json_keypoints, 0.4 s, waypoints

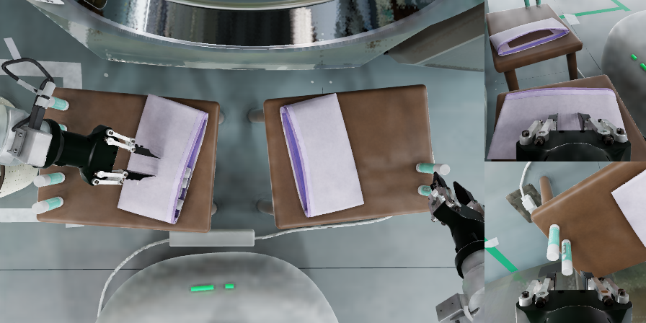R 398 -381 348, 50 -23 -84, 42 91 0, 36. L 424 113 287, -20 -68 -71, -96 29 0, 30. Camera 452 -2 956, -3 -6 -100, 0 -100 6
{"right": {"points": [338.2, -353.4, 448.1, 385.9, -406.8, 347.7, 409.7, -355.8, 347.7]}, "left": {"points": [448.2, 194.1, 371.8, 400.0, 120.0, 286.9, 448.3, 105.6, 287.0]}}

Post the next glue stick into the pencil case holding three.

{"right": {"points": [352.0, -360.9, 420.1, 399.6, -414.2, 319.7, 423.2, -363.6, 319.6]}, "left": {"points": [448.3, 194.1, 372.0, 400.4, 119.8, 287.1, 448.2, 105.5, 287.3]}}
